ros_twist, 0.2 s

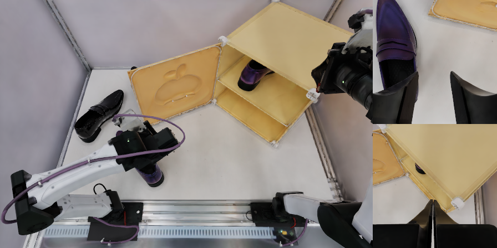R 255 -285 479, 93 7 -37, 8 -100 1, 0. L 208 166 194, 74 25 -62, 50 -83 26, 45. Camera -114 16 859, 51 3 -86, 1 -100 -3

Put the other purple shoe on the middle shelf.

right_twist: {linear: {x: 0.000, y: 0.000, z: 0.000}, angular: {x: 0.00, y: 0.00, z: 0.00}}
right_gripper: {position: 0.000}
left_twist: {linear: {x: -0.053, y: 0.075, z: -0.020}, angular: {x: 0.03, y: 0.16, z: 0.27}}
left_gripper: {position: 0.044}
